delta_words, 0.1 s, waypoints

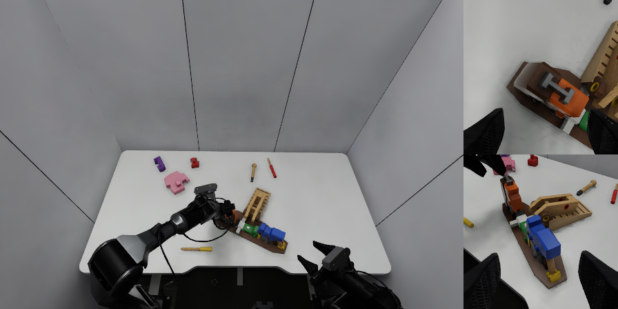R 257 753 235, -55 45 71, 79 0 61, 62. L -28 826 403, 20 89 42, 96 -27 12, 66. Camera 970, 2 77 63, 100 -2 0

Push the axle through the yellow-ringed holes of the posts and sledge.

R right 0 tipaway 0 open 1 L left 28 down 14 near 13 tipnear 7 ccw 11 tipright 3 open 1
